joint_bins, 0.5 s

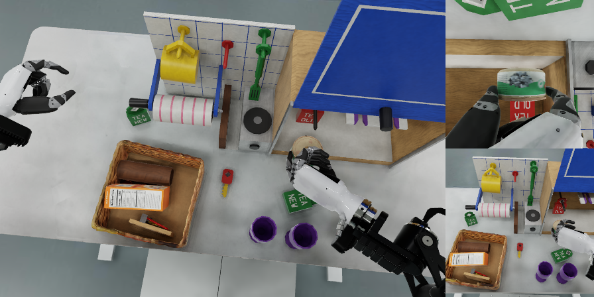R joints 12 -35 56 98 143 -28 8, 419 -158 76, 86 7 -50, -8 100 0, 59, tips -3 128 206, 0 189 209, -20 118 166, -41 124 160, -62 131 156. L joints -17 69 -44 -91 54 22 -12, 469 337 173, 53 -75 -41, 84 39 38, 32, tips 13 118 202, 14 169 216, 27 115 170, 49 119 164, 70 124 158. Camera 176 0 757, 32 3 -95, 13 -99 1

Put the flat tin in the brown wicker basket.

135 105 135 160 146 128 150 44 128 128 128 128 128 128 128 128 128 128 128 128 128 128 128 128 128 128 128 128 128 128 93 128 128 128 128 128 128 128 128 128 128 128 128 128 128 128
